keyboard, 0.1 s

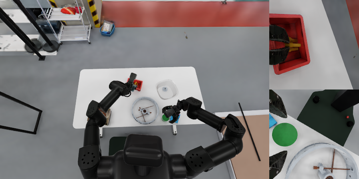R 285 1182 258, -30 94 -18, -51 0 86, 83. L 17 1182 570, 25 82 52, 91 -1 -42, 12. Camera 1227, 1 91 41, 100 -2 0

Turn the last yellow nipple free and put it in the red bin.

R> x40 L> z13
